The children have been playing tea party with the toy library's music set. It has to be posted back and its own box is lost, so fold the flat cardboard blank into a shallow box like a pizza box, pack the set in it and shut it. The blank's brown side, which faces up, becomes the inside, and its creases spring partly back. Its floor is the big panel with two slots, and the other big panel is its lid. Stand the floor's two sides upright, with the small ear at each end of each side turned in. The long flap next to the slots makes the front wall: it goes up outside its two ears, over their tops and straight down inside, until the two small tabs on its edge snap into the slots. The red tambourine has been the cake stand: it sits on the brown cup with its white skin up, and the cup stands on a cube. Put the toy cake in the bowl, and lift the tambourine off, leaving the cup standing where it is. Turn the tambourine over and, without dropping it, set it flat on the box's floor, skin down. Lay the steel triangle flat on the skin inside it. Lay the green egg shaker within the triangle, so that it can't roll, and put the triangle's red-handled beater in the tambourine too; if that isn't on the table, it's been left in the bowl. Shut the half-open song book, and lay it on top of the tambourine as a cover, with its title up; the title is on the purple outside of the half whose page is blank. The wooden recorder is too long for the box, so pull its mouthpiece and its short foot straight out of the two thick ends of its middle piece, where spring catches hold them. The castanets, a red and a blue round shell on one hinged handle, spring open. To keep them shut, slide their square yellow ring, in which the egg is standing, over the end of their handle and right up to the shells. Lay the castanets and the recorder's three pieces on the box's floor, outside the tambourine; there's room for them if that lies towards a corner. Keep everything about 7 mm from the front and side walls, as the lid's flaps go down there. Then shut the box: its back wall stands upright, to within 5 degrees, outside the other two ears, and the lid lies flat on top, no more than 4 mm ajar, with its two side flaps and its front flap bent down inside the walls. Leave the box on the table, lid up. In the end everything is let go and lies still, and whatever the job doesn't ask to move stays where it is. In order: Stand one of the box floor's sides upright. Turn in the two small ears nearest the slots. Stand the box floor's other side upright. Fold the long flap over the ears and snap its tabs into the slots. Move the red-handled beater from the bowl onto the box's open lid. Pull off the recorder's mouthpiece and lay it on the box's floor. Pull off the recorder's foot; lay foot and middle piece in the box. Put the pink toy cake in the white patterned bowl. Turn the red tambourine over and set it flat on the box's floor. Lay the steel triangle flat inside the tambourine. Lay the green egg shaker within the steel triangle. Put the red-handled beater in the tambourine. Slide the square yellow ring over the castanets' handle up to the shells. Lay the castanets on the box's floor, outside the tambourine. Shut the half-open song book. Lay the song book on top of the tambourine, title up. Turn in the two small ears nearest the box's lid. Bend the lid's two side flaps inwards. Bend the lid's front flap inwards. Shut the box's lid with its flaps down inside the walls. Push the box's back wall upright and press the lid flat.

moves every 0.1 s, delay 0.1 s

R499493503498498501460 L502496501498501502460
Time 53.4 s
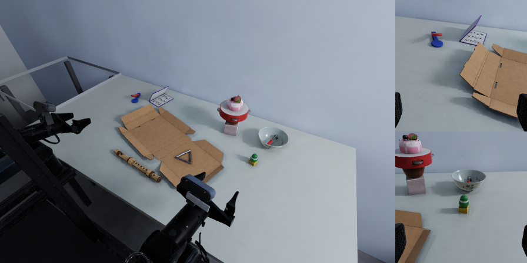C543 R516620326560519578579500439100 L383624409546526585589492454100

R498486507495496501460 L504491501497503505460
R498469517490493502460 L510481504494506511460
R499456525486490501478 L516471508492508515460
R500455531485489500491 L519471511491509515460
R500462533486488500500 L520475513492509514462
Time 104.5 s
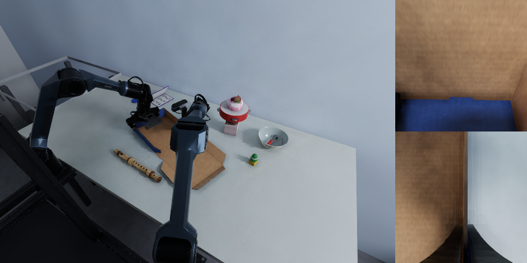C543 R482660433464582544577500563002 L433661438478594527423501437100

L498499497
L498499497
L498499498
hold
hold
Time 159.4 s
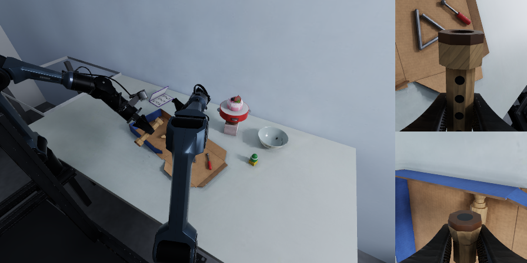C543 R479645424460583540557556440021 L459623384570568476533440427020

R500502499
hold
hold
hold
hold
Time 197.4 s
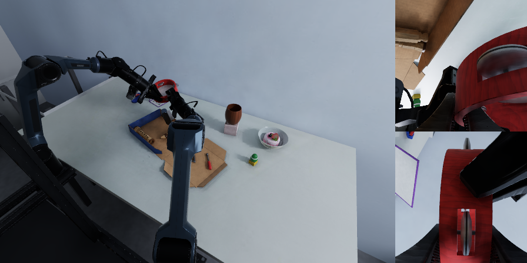C543 R468624451446495584480404482034 L459627444571570497527476593007

L498500502499498500493
L499500502
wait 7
R500500500501500500536
R500500500501500500536
R500501500500500500526
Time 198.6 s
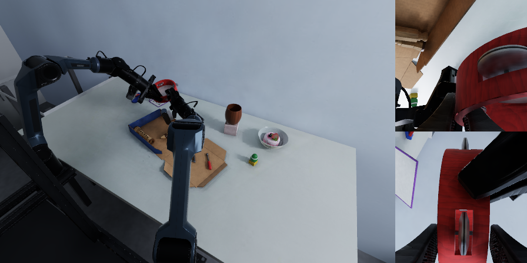C543 R467623451445494583481404481062 L459627445571570498523479595007

R502503501499501499507 L500499498503504500493
R505503499 L501499497503504500493
R508502497 L501499497502504500493
R513503488 L500499497
R518503480 L500499497
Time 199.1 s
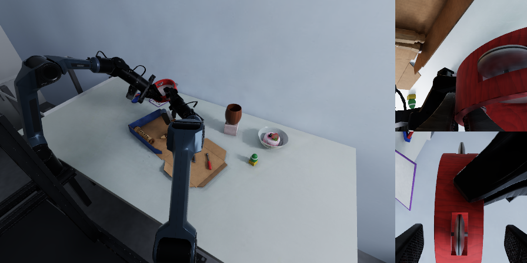C543 R467624449445495583481404481069 L459627445571570499525477594007

R527496474501502499500 L497505490499503502493
R533489472501503499500 L494510482497504504493
R525489480501503499500 L494510484497504504493
R523485485501503499500 L490514476496506506493
R521483486500504499500 L487518469495508508493
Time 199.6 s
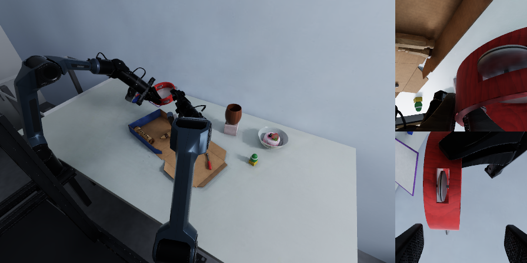C543 R477620441447494585481404481069 L457630442569573495528480594007

R524480485499504499500 L484523461494509510493
R518486489499503499500 L488517469495508508493
R514492492 L487514471496507508493
R510498494 L487512473496507507493
R508501495498502499500 L486513473496506507493
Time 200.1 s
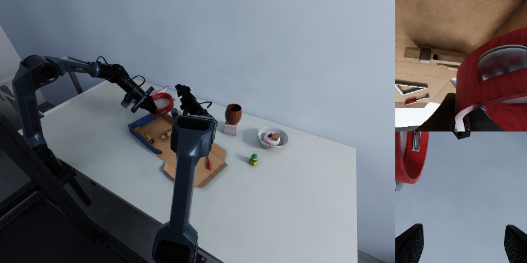C543 R482612437450493587480404481069 L452638431560578484538489592007

R508500496 L487512475495506507493
R507500496 L489510478496505506493
R508501497 L491507482497504505493
R507502498 L492506484497503504493
R506504499 L493505485498503504493
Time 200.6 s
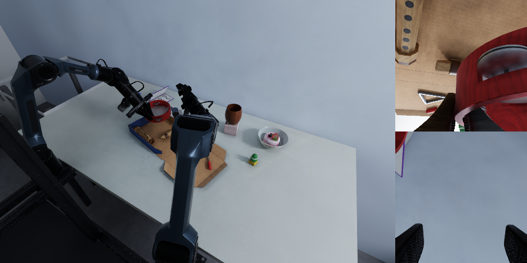C543 R484611436451493587480404481069 L449641426554581478543495590007

R505504499 L493504485498503503493
R504505499 L493504485498503503493
R504505499 L493504486497503503493
R504504500 L493504487497503503493
R503503500 L494502489498502503493
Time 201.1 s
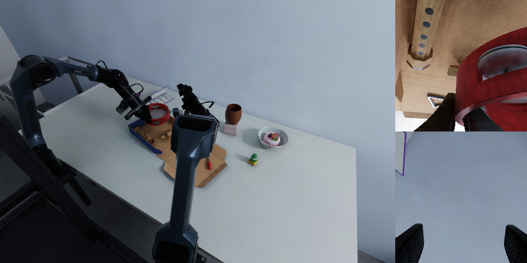C543 R485612435452494587479404482069 L447643422552582475545499589007

R501502500 L495502491499502503493
L496501492
L497500493
L497500493
L497500493
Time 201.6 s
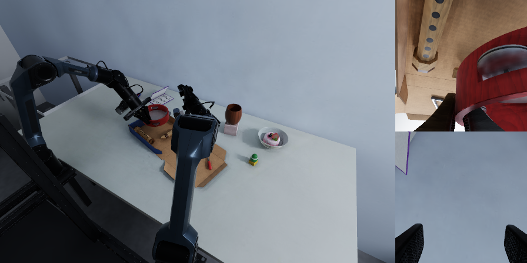C543 R485612435452495587479404482069 L446643422550583475546499589007

L498500494
L499500496
L499500498
hold
hold
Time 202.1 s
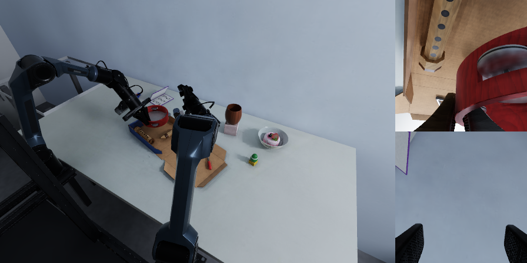C543 R485612435452495587479404482069 L446643420549583473547500588007

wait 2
L501502500
L502504500499501499493
L503508499
L504512499498503499493
L504519500498502499493
L504524500
L504519501
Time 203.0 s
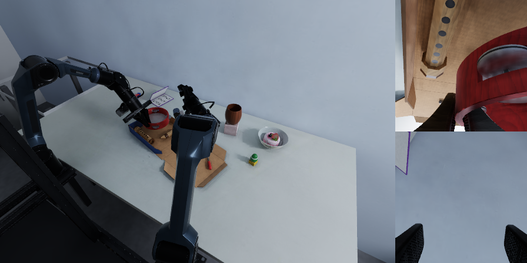C543 R485612435452495587479404482069 L446647419548583471550502587007

L504519503
L504518505
L503518504
L503516504
L502515503
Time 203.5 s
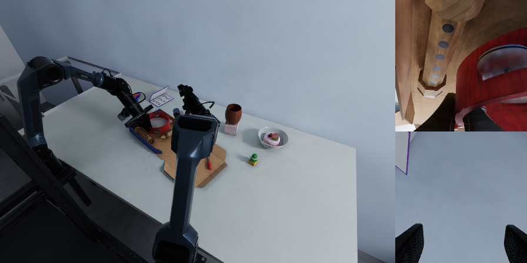C543 R485612435452495587479404482069 L446653419548582470551502586007

L503514504
L502514504
L502512504
L502510503
L502509503
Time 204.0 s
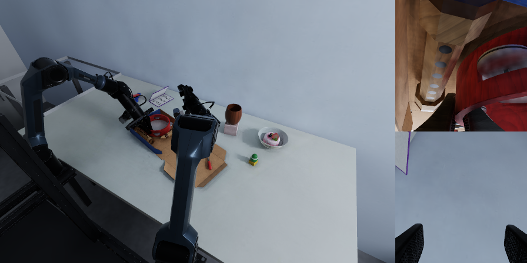C543 R485612435452495587479404482069 L446656419548582470551502586007

L502508504
L502507503
L502505503
L502505503
L501505503
L501505503
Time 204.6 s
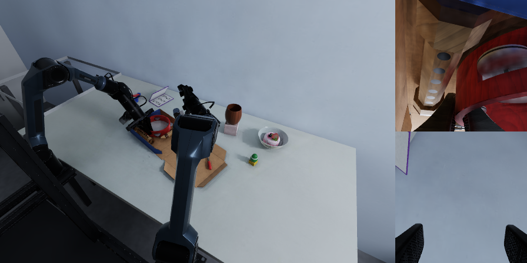C543 R485612435452495587479404482069 L447657419549582470550502586007

L501504503
L501502502
hold
hold
hold
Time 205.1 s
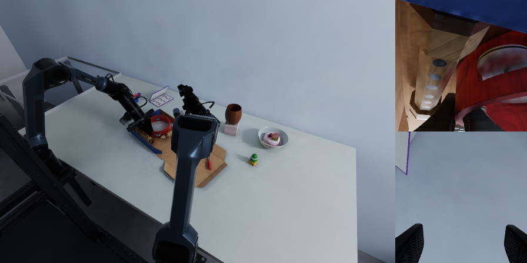C543 R485612435452495587479404482069 L447658419549582470550502587007

R505494498500501500500 L500500501500500500514
R510489495499502500500 L500500501500500500509
R519479490499504500500 L500499501500500500506
R527473487500505500500 L500497501
R527475487500505500500 L500497501
R523480489500504500500 L500487500
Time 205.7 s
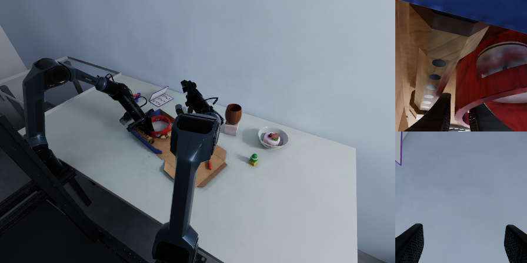C543 R491603432456494590478404483069 L447658419549582470550501587016

R519485490499504500500 L500478499500501500500
R512492494 L501466498
R508497497 L501458496
R504501499 L512464488501501500500
R503502499 L523473480
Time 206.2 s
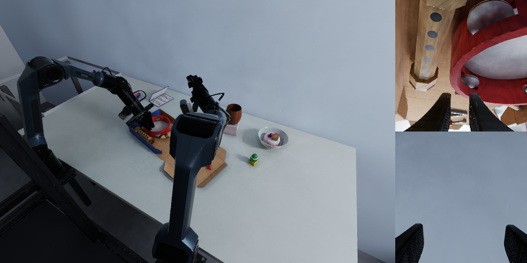C543 R495599429458494591478404484069 L449648420550582472548500588016

R503502499 L532486473500500501500
R503501500 L534494471
R503501500 L535499473501498501500
R502500500 L534502473501497501500
L533503472
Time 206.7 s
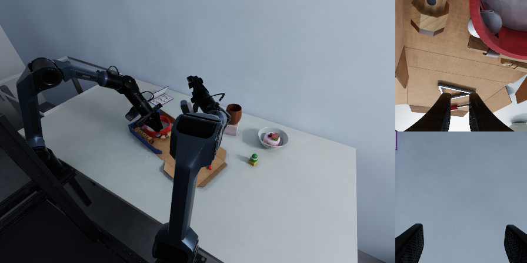C543 R496599429459495591478404485069 L461645409550582471548501588016

L531502471501498500500
L521501481
L518501483
L517500484501499500500
L517500482501499499500
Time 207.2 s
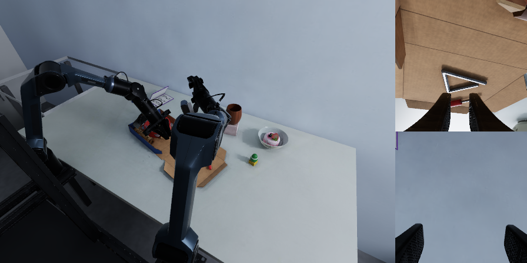C543 R496600429459495591478404485069 L472646399551582473546501589016

L515500483
L512500486
L510499489500499500500
L509499491
L508499492
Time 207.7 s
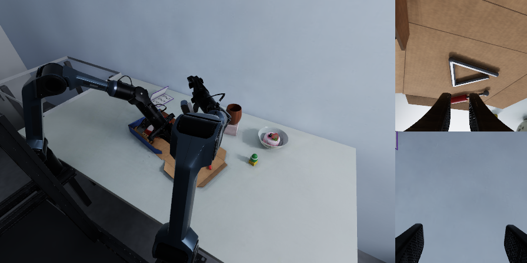C543 R496600429459495591478404485069 L476646394552581473545501589016

L507499493
L506499493
L506500493501500499500
L505500495
L503500497
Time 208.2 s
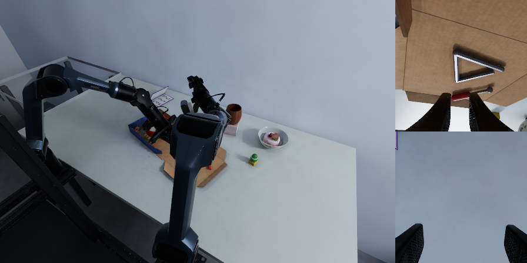C543 R496600429459495591478404485069 L478646391552581474544500590016

L501500497
L501500497
L501500497
L501500497
L500500497
hold
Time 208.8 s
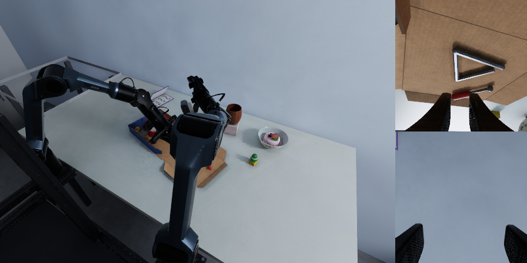C543 R496600429459495591478404485069 L479646390553581474545500589016

hold
hold
hold
L502503499499499501510
L504506497499499500510
L510514494500499500505
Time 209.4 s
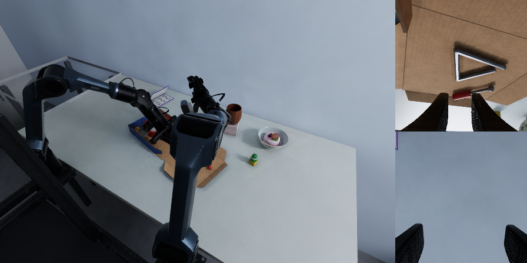C543 R496600429459495591478404485069 L479647390552581474544501590025

L514520492
L517523491
L517520493
L516516495
L514512497
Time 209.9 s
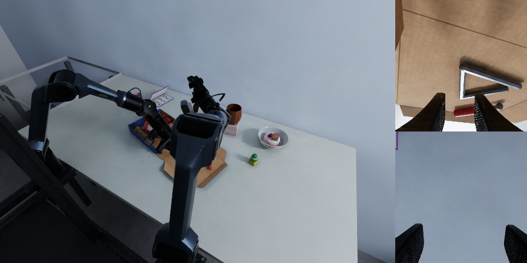C543 R496600429459495591478404485069 L484656386551582474543502590025

L512509497
L510506498
L509505498
L509504499
L507502500
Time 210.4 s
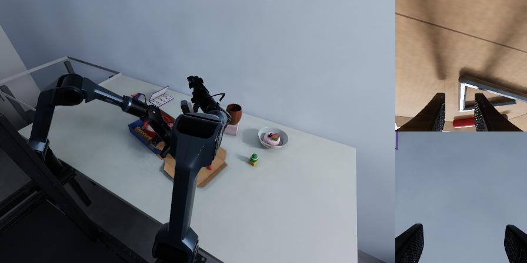C543 R496599429459495591478404485069 L487660385552582474543501590025

L507502500
L507503499
L507503499
L504503499
L503503500
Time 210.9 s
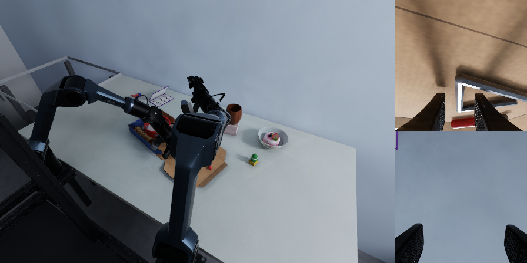C543 R496599429459495591478404485069 L488661385553581474543501590025

L502503500
L502503500
L501504500
L500504500
L500504500
L500504500
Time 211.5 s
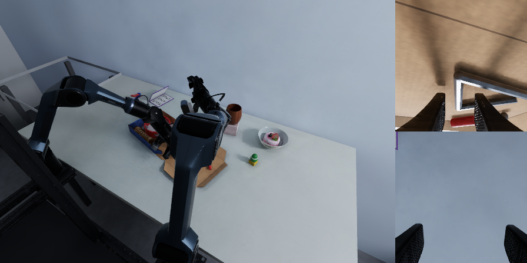C543 R496599429459495591478404485069 L489660384553581474543500590025

L500503500
L499503500
L499504500
L499503500500500501474
L499501500500500500474
L499500500500500500488
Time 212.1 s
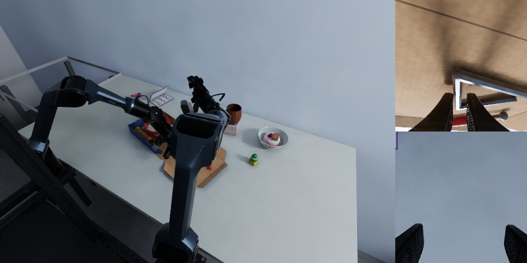C543 R496599429459495591478404485069 L489660385553581474543500590006

L498499500500500501494
L498500500500500501494
L499500500500500501494
L498495500
L498491499
L496479504
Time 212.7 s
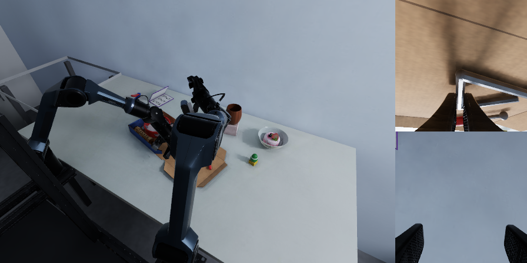C543 R496599429459495591478404485069 L489660384553581475543500590006

L493467508500499500494
L487464520500498500494
L482464531500496499494
L482471533500496499494
L478479535500495500494
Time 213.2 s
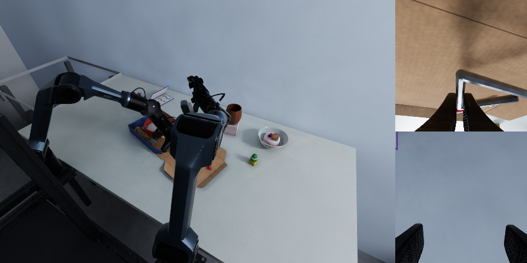C543 R496599429459495591478404485069 L486653392553581477540500592006

L474485534500495500494
L470487536500495500494
L478487526
L478486525499497499494
L475485526499496499494
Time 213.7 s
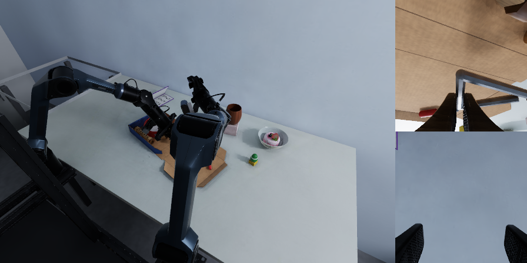C543 R496599429459495591478404485069 L478652404553582481534499594006

L470485530499496499494
L476485524499496499494
L475485523499496499494
L472485523499496499494
L467485525499496498494
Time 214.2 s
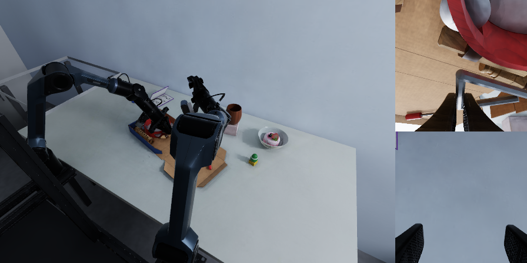C543 R496599429459495591478404485069 L468651415554583484529500596006

L474486520499496498494
L476487517499496498494
L477487514499497498494
L477487513499497498494
L479486513499497498494
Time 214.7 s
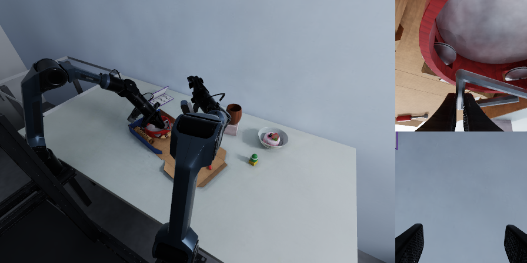C543 R496599429459495591478404485069 L459650423555582486524500597006

L482487510499497498494
L486487506
L487488504
L489488503
L489488503499499499494
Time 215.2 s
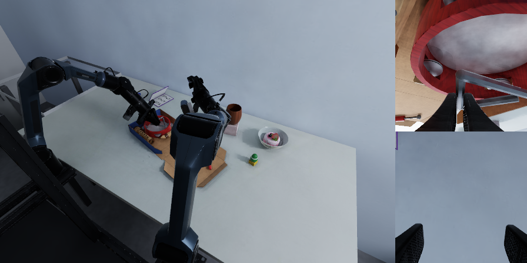C543 R496599429459495591478404485069 L454649427556582488521500598006

L489488503
L489488503499498498494
L490489502
L492489500
L495488499
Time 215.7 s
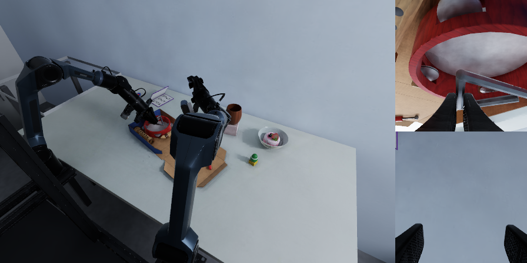C543 R496599429459495591478404485069 L452649429556582488520500598006

L496488498
L497488498
L497489498
L497491499
L498495499
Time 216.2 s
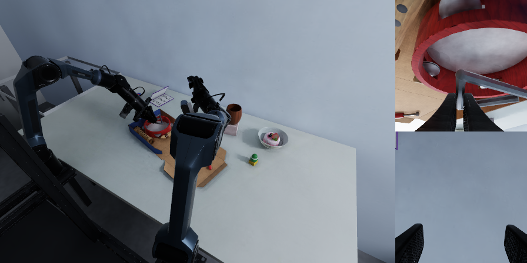C543 R496599429459495591478404485069 L451647429557581488520500598006

L499498499
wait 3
L500503501500499501494
L500507501501498501494
L501515501501497500494
L501522502501496500494
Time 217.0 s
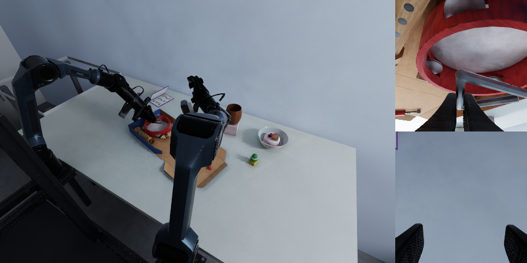C543 R496599429459495591478404485069 L450647428557581488518502598006

L502519503501497500494
L502521503
L502521502
L501521502
L501519502501499501494
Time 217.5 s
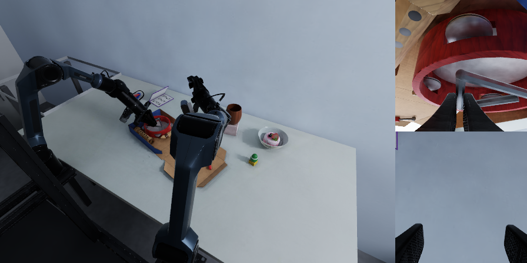C543 R496599429459495591478404485069 L450654428558581489516502599006

L501517502
L501516502
L501516502
L500515501
L500513501
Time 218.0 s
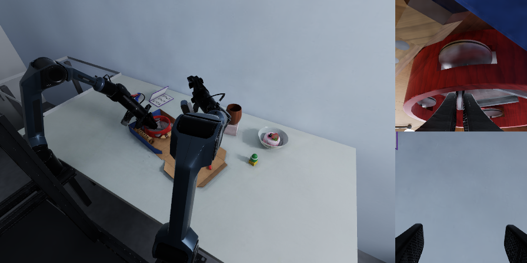C543 R496599429459495591478404485069 L450657429558581490515501599006

L500512501
L500510501
L500508501
L500507501
L500507501
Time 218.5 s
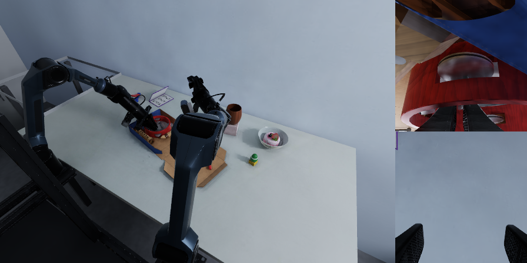C543 R496599429459495591478404485069 L450659429559581490515501599006

L500507501
L500506500
L500503500
L500503499
L500503499
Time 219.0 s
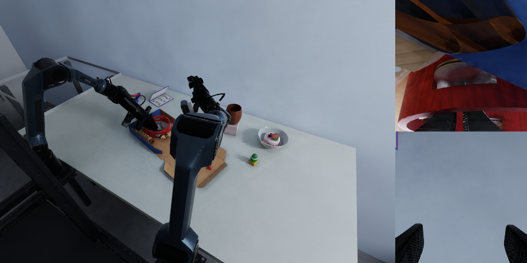C543 R496599429459495591478404485069 L450660429558581491515501599006

L500503499
L500502499
L500502498
L500502499
L500502499
L500502499
L500502499
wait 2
R503501499499501502481 L500501499500500501514
R506503499498502505481 L500501499500500501510
R512506497496504511489 L500499499500500500507
R517510494494506517500 L500497500
R521513492493508521500 L500488500
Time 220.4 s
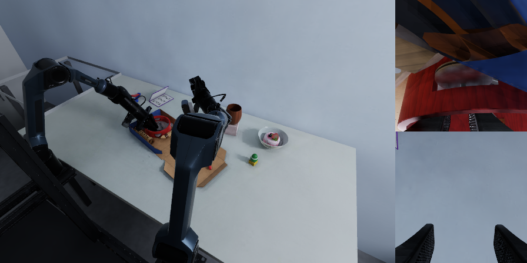C543 R498601428462495592485402489050 L450660429558581491515500599016

R523513491492509523500 L500480500
R523512490493509523500 L499468499
R524512489494510524500 L500456500
R524514489494510524500 L501455501502502498500
R524514488494510524500 L501461502502502498500
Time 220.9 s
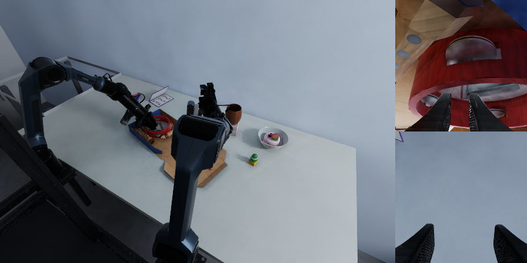C543 R508607424477496597514401499050 L450653428556582490514502599016

R524514487495510523500 L500473502
R524514485495511523500 L500480502
R524515484496511523500 L500484502
R524516483496511523500 L501484503502500497500
R524517483496512523500 L501484503502500497500
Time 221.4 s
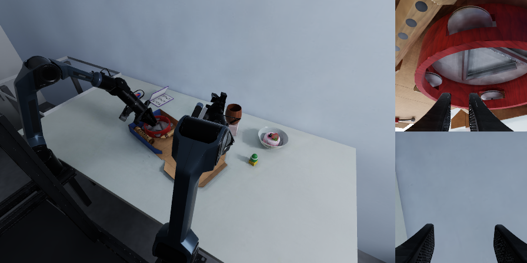C543 R517613418493500600543410503050 L450651428555583490515502599016

R524517482497512523500 L501484503502500497500
R524517480497512523500 L500487503
R524518479498513523500 L500492502
R523518477498513522500 L499496502
R522518476499514522500 L499498502
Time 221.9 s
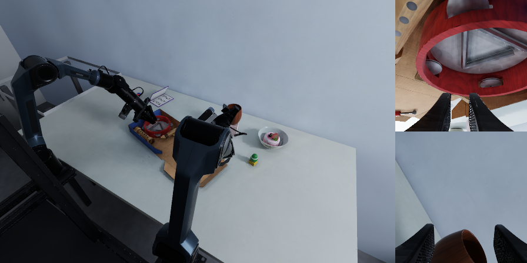C543 R525620411508505600567425499050 L451647428557581491516500599016

R522518475499514521500 L499499502
R522518474499514521500
R521519473500515521500
R521520472500515520500
R520520470500516520500
